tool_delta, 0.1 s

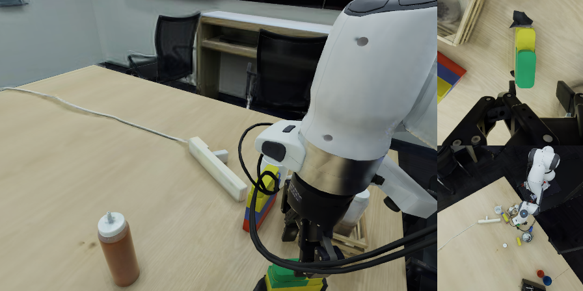R 138 355 229, 0 100 1, 9 1 -100, 55. Camera 485, 3 57 82, 100 -5 0

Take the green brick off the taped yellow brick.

R507493535500500498499
